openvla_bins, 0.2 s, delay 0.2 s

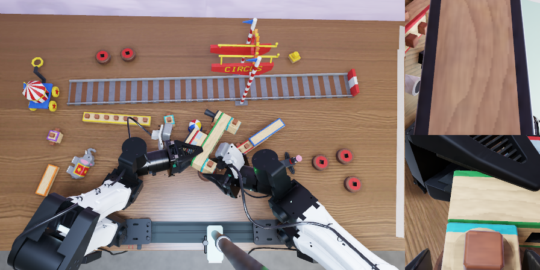R 23 90 763, -84 -15 52, 44 -74 50, 47. L -13 49 785, 94 -19 28, 15 -51 -85, 31. Camera 912, 2 -28 -96

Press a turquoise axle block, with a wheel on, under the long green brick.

128 128 128 128 128 128 126 128 128 128 128 128 128 0
